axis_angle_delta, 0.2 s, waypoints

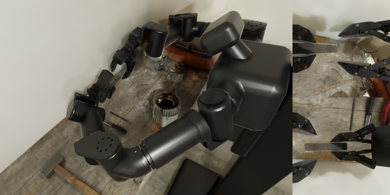R 526 33 183, 41 15 -90, 90 9 43, 59. L 544 93 131, 31 -81 -50, -91 -9 -41, 27. Camera -19 613 816, 38 -58 -72, -85 -53 -1

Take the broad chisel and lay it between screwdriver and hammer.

right position: 0.0 0.0 0.1; rotation: -0.25 0.05 0.97 0.4; gripper: 6.0
left position: 0.0 0.0 0.0; rotation: -0.90 -0.40 -0.16 0.5; gripper: 0.0
